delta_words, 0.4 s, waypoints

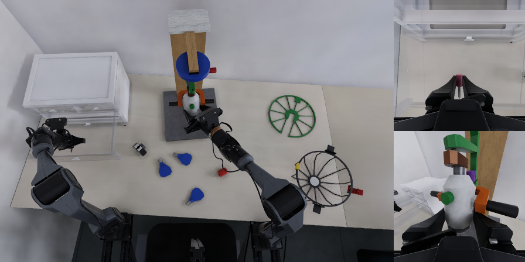R 0 836 426, -57 23 79, 82 12 56, 58. L -512 986 339, -2 97 26, 100 1 6, 13. Camera 1088, 2 93 37, 100 -2 0

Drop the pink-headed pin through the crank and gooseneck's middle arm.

R right 3 down 3 away 1 tipaway 0 close 11 L right 9 up 35 away 6 cw 1 close 13
